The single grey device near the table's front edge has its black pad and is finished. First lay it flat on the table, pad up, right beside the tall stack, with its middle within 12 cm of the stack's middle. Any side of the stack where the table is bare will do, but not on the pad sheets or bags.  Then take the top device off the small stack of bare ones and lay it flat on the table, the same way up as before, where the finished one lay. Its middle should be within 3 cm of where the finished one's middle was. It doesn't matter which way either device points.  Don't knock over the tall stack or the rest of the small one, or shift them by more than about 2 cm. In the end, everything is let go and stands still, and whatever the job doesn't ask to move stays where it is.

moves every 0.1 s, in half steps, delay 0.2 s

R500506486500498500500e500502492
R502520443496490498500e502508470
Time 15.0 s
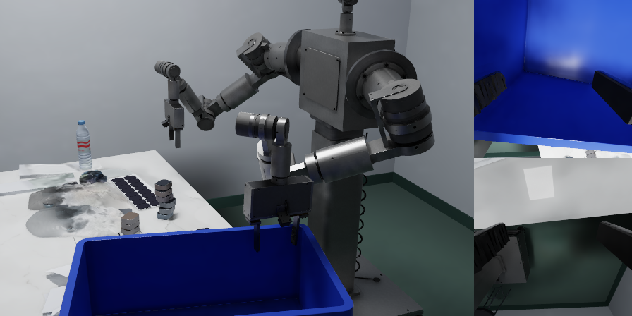C520 R435688814498600500466499594096e466675853 L526672564497600500407497464096e532655616

R506536387492478500500e506516439
R517550335489468500500e510520411
R537556292486460500500e516518389
R562556257484456501500e523514370
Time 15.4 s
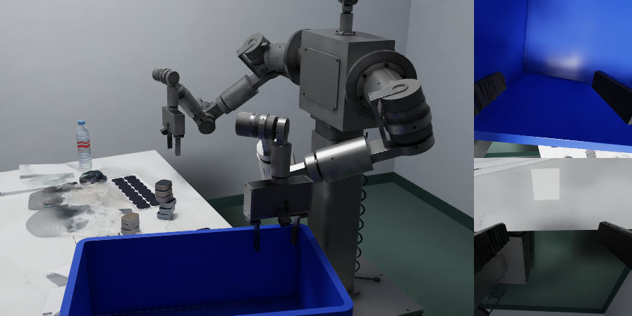C520 R436696792499600494452504588096e468677841 L526672564497600500407497464096e532655616

R592554234483450505500e531506361
R624544226481446509500e538498357
R650534237481446512500e546488357
R667524254481448515500e552478363
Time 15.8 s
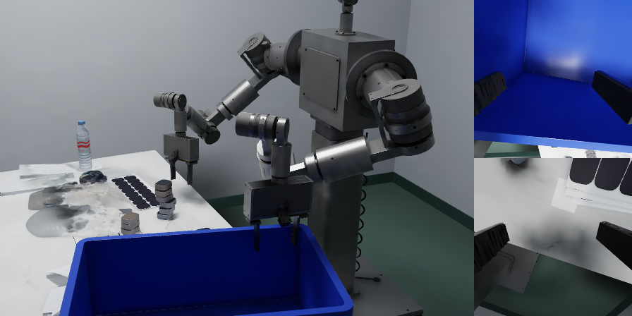C520 R454707736499598481424512564096e474678814 L526672564497600500407497464096e532655616

R673514281483450516500e553470373
R669508315484454518500e554466388
R655502350484460518500e552466407
R630498385485466517500e544470428
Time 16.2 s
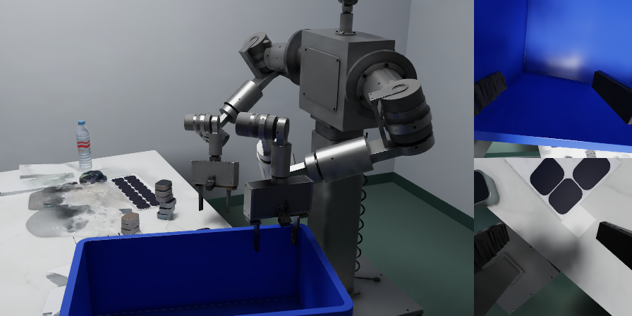C520 R494712685496594465404506527096e485672787 L526672564497600500407497464096e532655616

R596498421488476514500e534476449
R555498456494486508500e521486469
R520498484e507494487
R504498496
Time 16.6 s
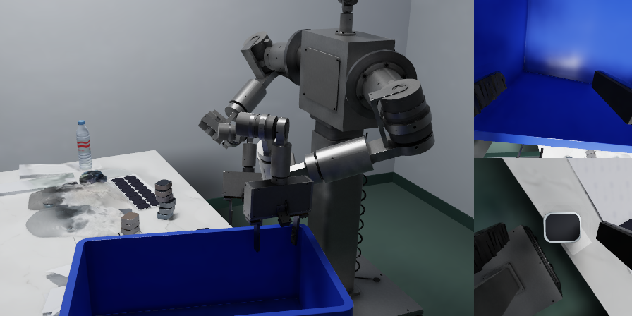C520 R511711671495591458401500512096e491668776 L526672564497600500407497464096e532655616

hold
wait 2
R489504500
R479510498499502499500
R475512499499504499493e511514509
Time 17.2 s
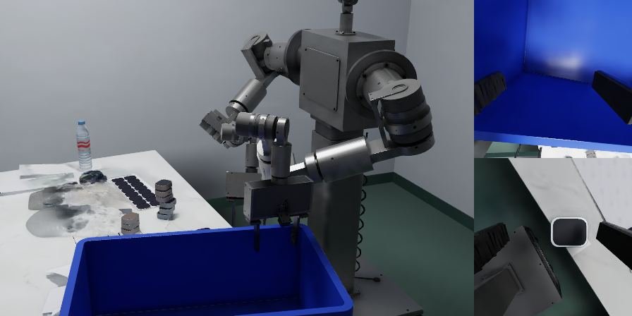C520 R511712670495591458401500512096e492668775 L526672564497600500407497464096e532655616

R475514499500504500493e515516507
R484520498500502500493
R487522498500500500495
R493524501500500500494
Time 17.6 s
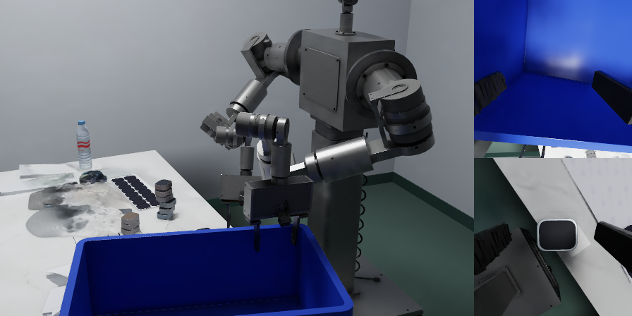C520 R506715670494590458401500514088e493670777 L526672564497600500407497464096e532655616

R496526501500500500495
R499526501500500500494
R500524500500500500495e518514505
R500520500e518512505
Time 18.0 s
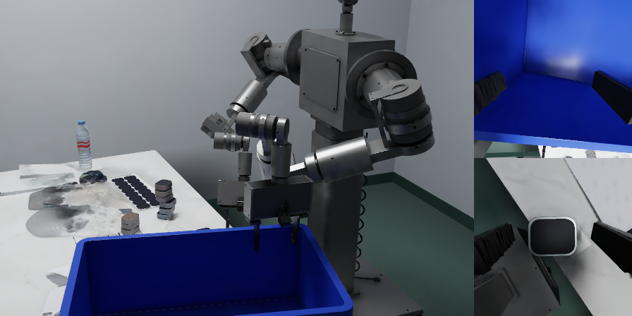C520 R505720670494590457401500514081e494672778 L526672564497600500407497464096e532655616

R501516501
R501508501500500500464
R501502501500500500464
R500500500500500500487
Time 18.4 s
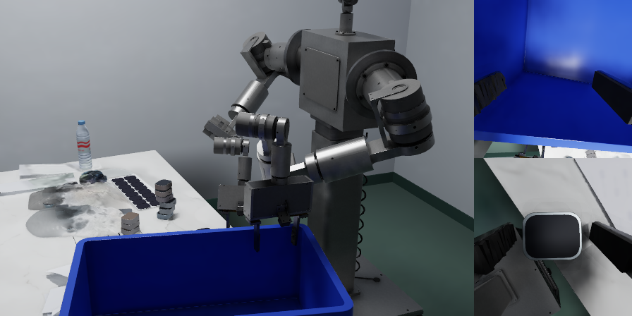C520 R505723670494590457401500514057e496673779 L526672564497600500407497464096e532655616

R500502500500500500488
R500500500500500500488
R500500500500500500488
R499486501
R499470501
R488456508
R480450516
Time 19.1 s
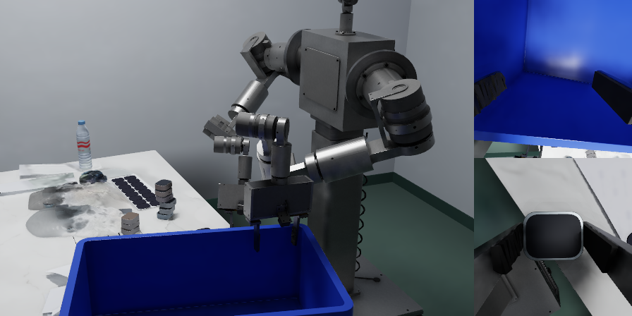C520 R504720670494590458401500514057e495673780 L526672564497600500407497464096e532655616

R471454525
R468456530
R478476518
R493494504
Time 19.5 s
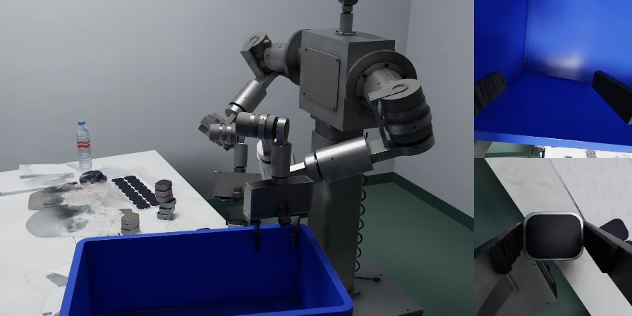C520 R499710676494590458401500514057e491671780 L526672564497600500407497464096e532655616

hold
hold
R494502503503504500490e500500500
R476508515504516499490e500504506
R452512531503532497490e500512517
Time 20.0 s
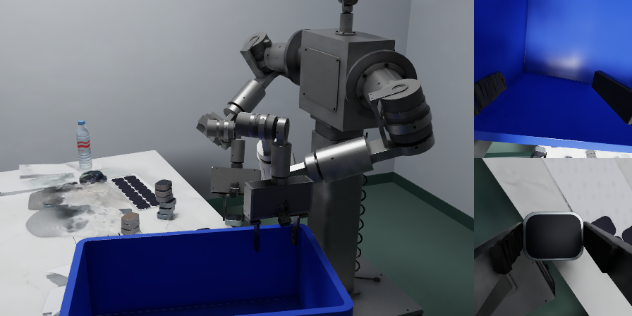C520 R498710676494591458401500515057e489672782 L526672564497600500407497464096e532655616

R434518549504548499490e499518525
R422520563504560499490e501520527
R413520574504566499490e502522531
R408520587503572500490e502524534
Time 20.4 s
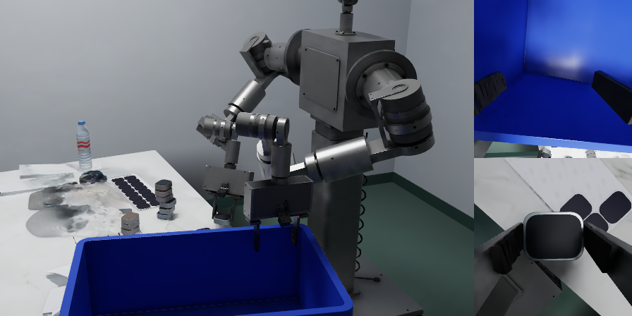C520 R484713686481592465412500548057e489674786 L526672564497600500407497464096e532655616

R411516592501574501490e502524537
R418514594500572503490e503522535
R428510590497566503490e502520534
R441508580496556504490e502518531
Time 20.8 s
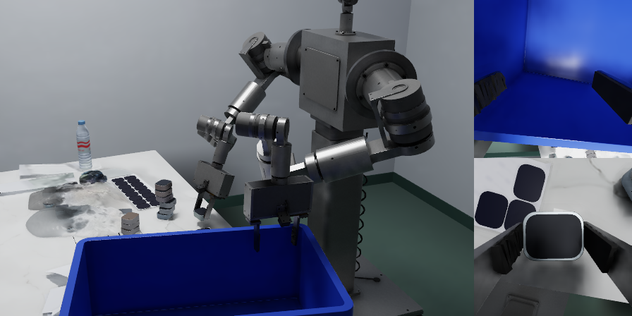C520 R465716706465592482452499587057e489679792 L526672564497600500407497464096e532655616

R457506562498542504490e502512523
R476502536500524503490e501506513
R491500514499508501490e500502506
hold
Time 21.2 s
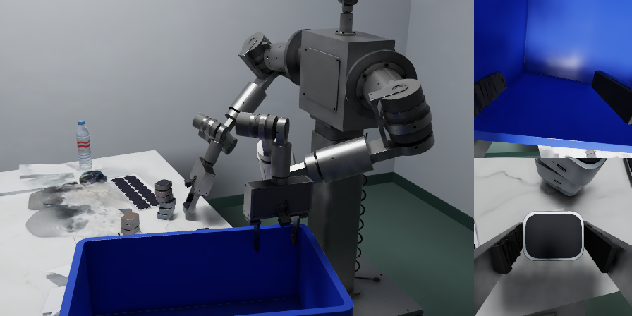C520 R456717719459591493481500598057e490682797 L526672564497600500407497464096e532655616

hold
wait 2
R500510500
R501522499
R500522500
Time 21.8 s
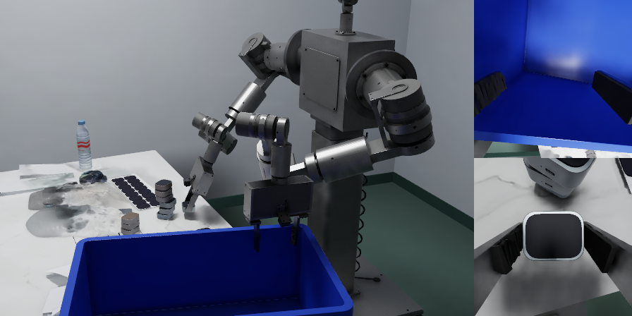C520 R455718719458591492482500598057e490682798 L526672564497600500407497464096e532655616

R500518500
R500514500
R501512501
R501506501500502500518
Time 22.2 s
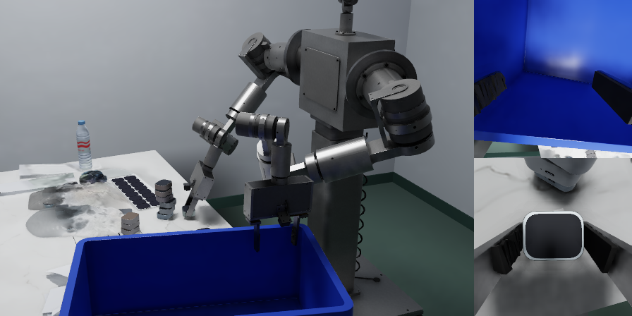C520 R455722719459591492482500598057e491683799 L526672564497600500407497464096e532655616

R500502500500502500518
R500500500500500500507
hold
hold
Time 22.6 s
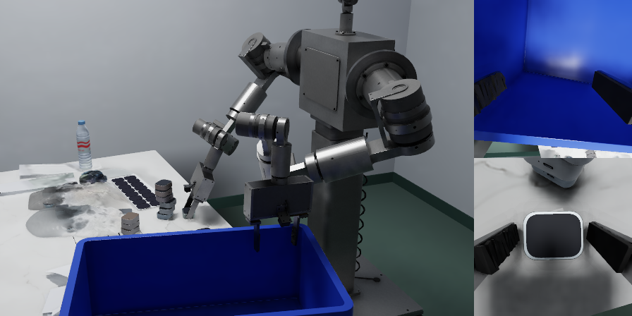C520 R456723719458591493483500598074e491683799 L526672564497600500407497464096e532655616

hold
R500482500
R499464499
R499450487500498500500
R499442479500496500500
R498436460499484501500
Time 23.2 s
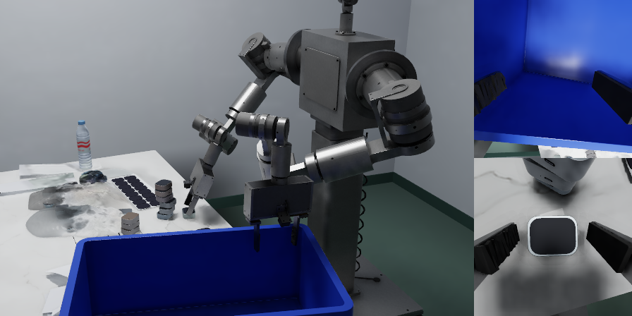C520 R456715718459591493482500598074e489680795 L526672564497600500407497464096e532655616

R497434445499474501500
R496434443499470501500
R497436445497468503500
R497440445497468503500
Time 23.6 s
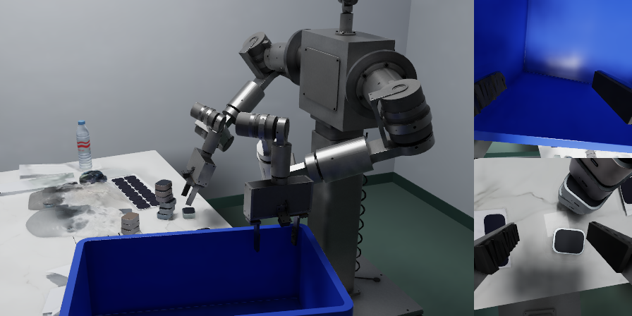C520 R455703708460591485466500594074e485674789 L526672564497600500407497464096e532655616

R497440445499470501500
R497446453499478501500
R497452459499484501500
R499474476500492500500e506484478
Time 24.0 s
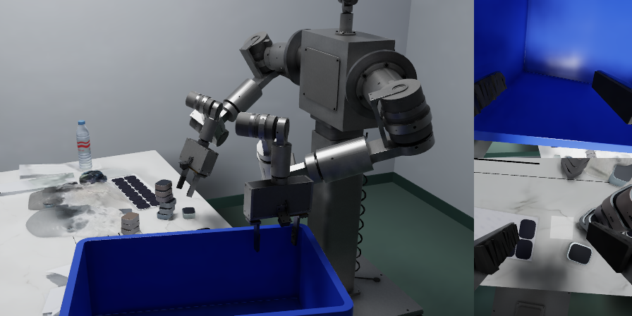C520 R455690696463590475445501584074e481667783 L526672564497600500407497464096e532655616

R500492494e510500490
hold
hold
hold
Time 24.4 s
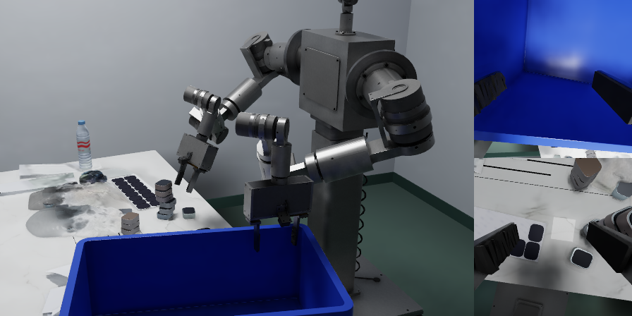C520 R455687694464590474443501582074e481664780 L526672564497600500407497464096e532655616

R494504497501498501500e499500501
R478512491503490500500e490496504
R457520483504480499500e480490508
R438528479506474497500e473486509
R424534478506470497500e467482512
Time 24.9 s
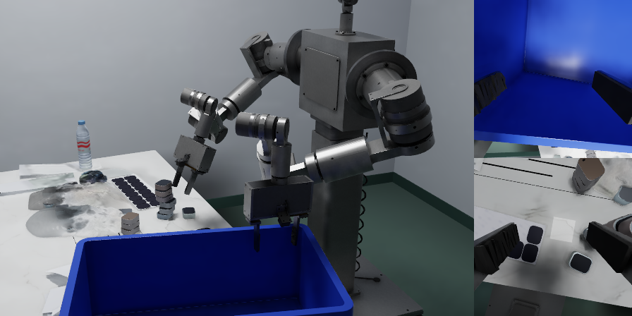C520 R450690692466590473437499577074e478663781 L526672564497600500407497464096e532655616

R411536479501468499500e461480515
R403534485499468499500e460478519
R398532492497472500500e461476517
R398528497496476501500e463476516
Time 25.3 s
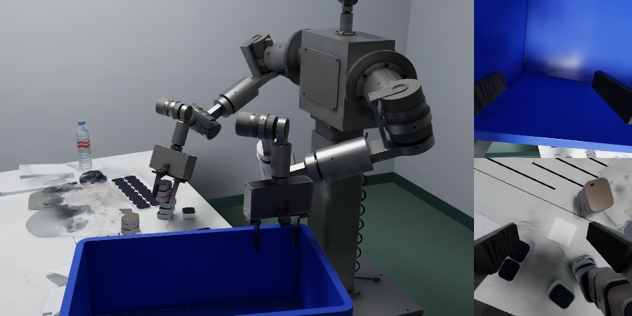C520 R429699687476591466418499557074e470659784 L526672564497600500407497464096e532655616

R405524502493480501500e467478515
R418518503493484501500e473482515
R438512507494490503500e480484511
R462504506497494503500e487492507
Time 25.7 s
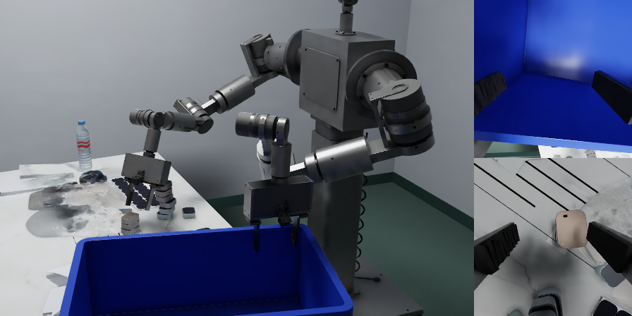C520 R411703687480589459410500544074e465655787 L526672564497600500407497464096e532655616

R486502502e496496501
hold
hold
hold
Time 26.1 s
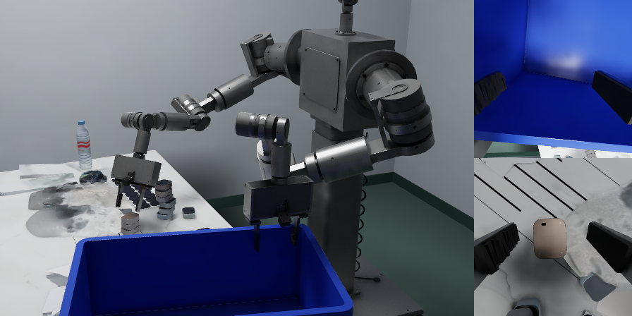C520 R408704687480588458409500542074e463654788 L526672564497600500407497464096e532655616

hold
R503510500
R504522502499496501500
R504528502
R503530500
R503528500501498499493
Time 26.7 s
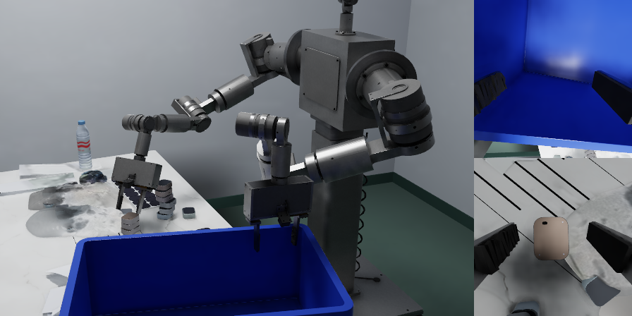C520 R408708687480588457409500541074e464655788 L526672564497600500407497464096e532655616

R501524501501498499493
R500518500e517510492
R500516500e519512491
R504510499499500499465
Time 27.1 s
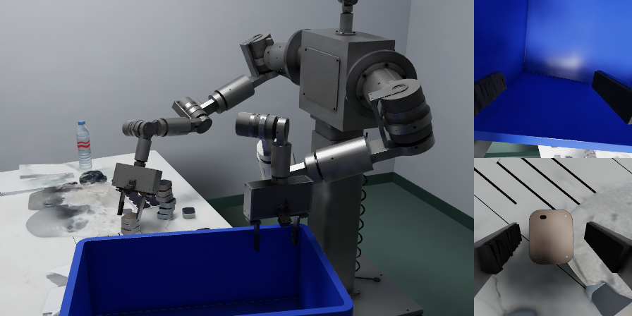C520 R408713688481588457408499540069e465657788 L526672564497600500407497464096e532655616

R503502500500500500465
R500500500500500500487
R500500500500500500488
R500500500500500500488
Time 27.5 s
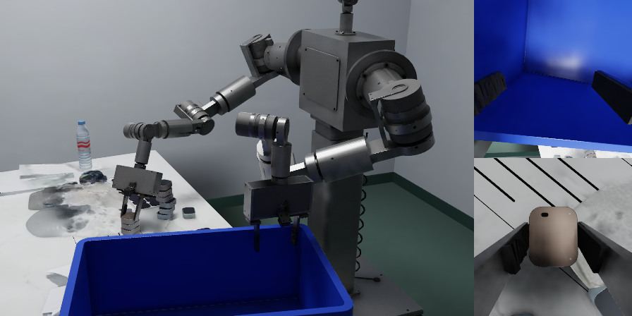C520 R408713687481588457408500540046e467657787 L526672564497600500407497464096e532655616

R500502500500500500488
R500488500
R500472500
R511460497
R521456496
R530458494
R536460491
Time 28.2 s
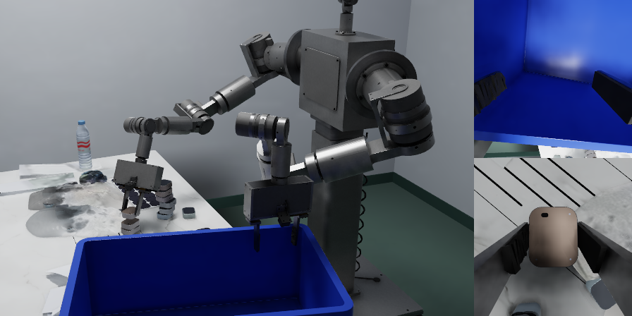C520 R411706687481588457408500540046e467657787 L526672564497600500407497464096e532655616

R523478495e517508489
R506496497e514506492
hold
hold
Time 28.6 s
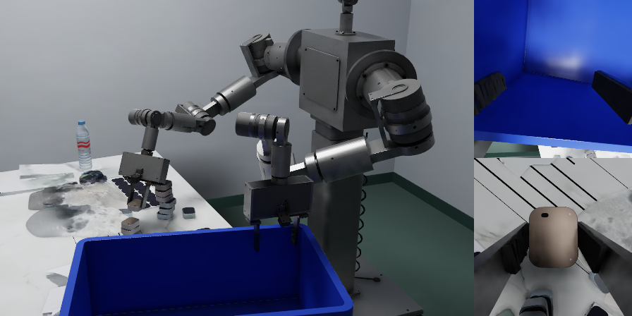C520 R415701686481588457408500540046e468658786 L526672564497600500407497464096e532655616

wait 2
R521510494e511510497
R581538475506500500490e541528486
R655568455510500502490e581548473
R718576442507498502490e615562468
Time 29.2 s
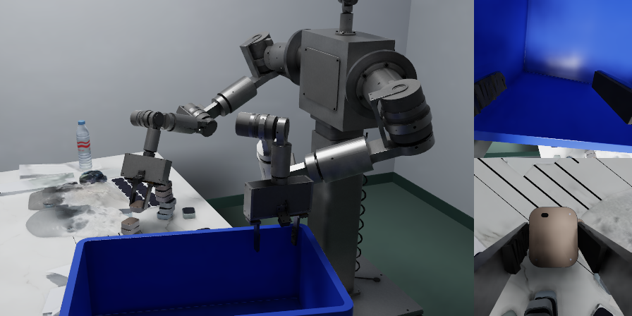C520 R427707683480589460409498541046e478663783 L526672564497600500407497464096e532655616

R759566442e638564471
R770542448e645554476
R752516457493498498490e635540482
R705498469490498498490e612528493
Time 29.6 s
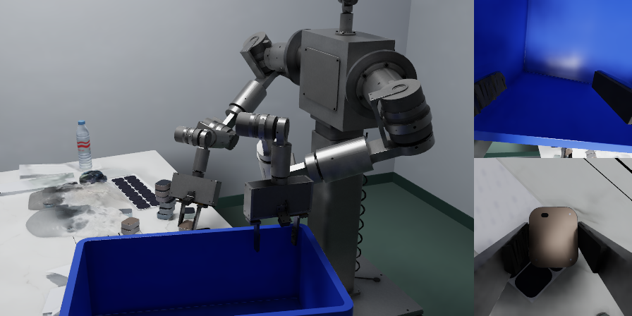C520 R473717672480590462409497540046e498672779 L526672564497600500407497464096e532655616

R626494485494500497490e571514496
R550496494e528504498
R508500500
hold
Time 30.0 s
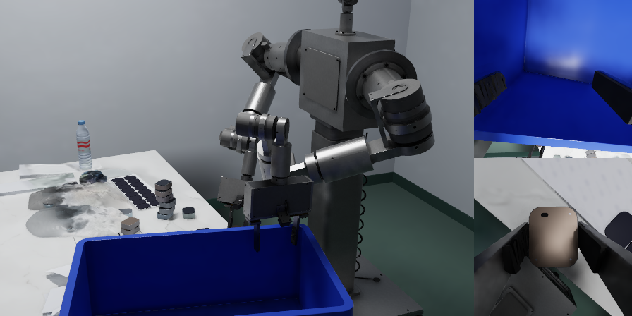C520 R502717668481588457408500540046e515677777 L526672564497600500407497464096e532655616

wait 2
R500510500
R500518500
R501520501
R501520501
